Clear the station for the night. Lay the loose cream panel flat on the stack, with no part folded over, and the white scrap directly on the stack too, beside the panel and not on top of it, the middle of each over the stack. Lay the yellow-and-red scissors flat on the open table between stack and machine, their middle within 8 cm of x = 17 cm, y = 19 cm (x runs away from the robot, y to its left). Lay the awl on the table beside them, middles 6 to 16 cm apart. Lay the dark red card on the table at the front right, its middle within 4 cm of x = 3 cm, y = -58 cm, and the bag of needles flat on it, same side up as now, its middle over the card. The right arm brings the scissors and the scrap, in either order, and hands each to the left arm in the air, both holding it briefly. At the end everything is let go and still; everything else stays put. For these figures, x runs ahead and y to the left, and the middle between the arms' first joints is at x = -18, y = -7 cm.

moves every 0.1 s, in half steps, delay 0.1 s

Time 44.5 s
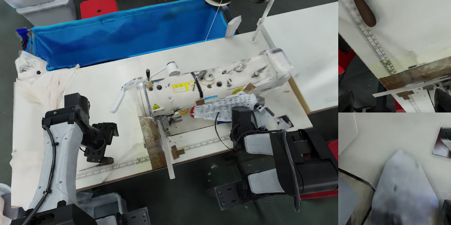C569 R592703318562558553565499424088 L454675284527596496513500599080

R500502498
hold
hold
R500500500500502500460
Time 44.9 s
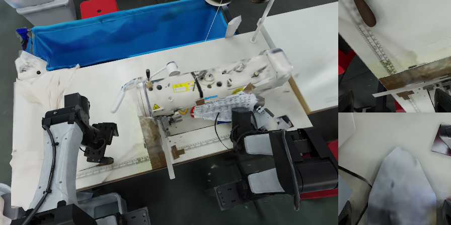C569 R592703318562558553565499424088 L454675284527596496513500599080

R500500500500502500460
R500500500500500500478
R500500498498502500485
R500500498498502500485
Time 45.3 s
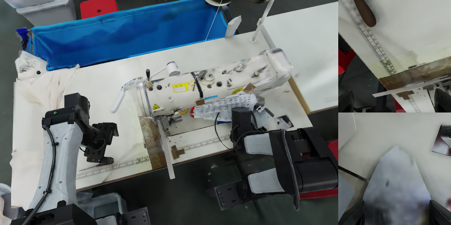C569 R592703318562558553565500424061 L454675284527596496513500599080

R500500498498502500485
R501464496
R498432491
R470406487502486502490
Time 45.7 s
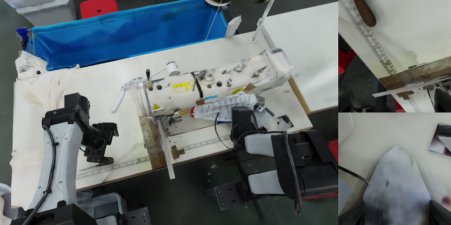C569 R592702314562562547565492424061 L454675284527596496513500599080

R438388500508472508490
R390404504504450517490
R359428498497434524490
R338450490490424526490
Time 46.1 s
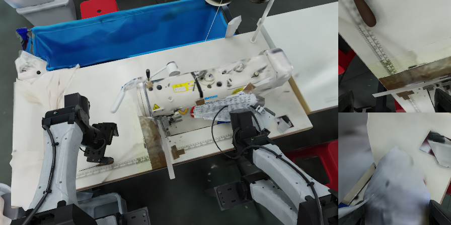C569 R580689308549568555581489442061 L454675284527596496513500599080

R329458483489420528490
R327464477494416527490
R328468471496414526490
R334476464499412520490
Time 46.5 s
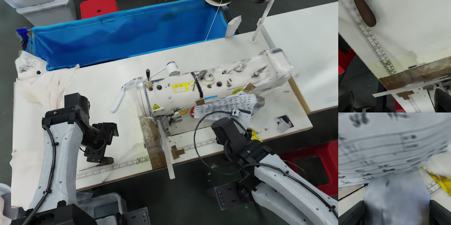C569 R554686303514576564599496484061 L454675284527596496513500599080

R337480459505410515490
R340482457511410515490
R345490450512408511490
R355504444512408503490
